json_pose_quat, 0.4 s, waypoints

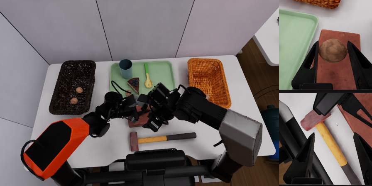R 201 -16 146, 0 53 -85, 82 -49 -31, 53. L 279 -16 117, 22 -93 -30, -97 -23 0, 39. Camera 50 29 766, 42 -3 -91, -7 -100 0
{"right": {"position": [0.201, -0.016, 0.146], "rotation": [0.244, -0.854, -0.443, -0.124], "gripper": 0.053}, "left": {"position": [0.279, -0.016, 0.117], "rotation": [0.370, 0.631, -0.499, 0.464], "gripper": 0.039}}

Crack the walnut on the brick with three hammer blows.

{"right": {"position": [0.172, -0.001, 0.110], "rotation": [0.204, -0.784, -0.570, -0.138], "gripper": 0.054}, "left": {"position": [0.272, -0.003, 0.091], "rotation": [0.367, 0.631, -0.502, 0.463], "gripper": 0.000}}
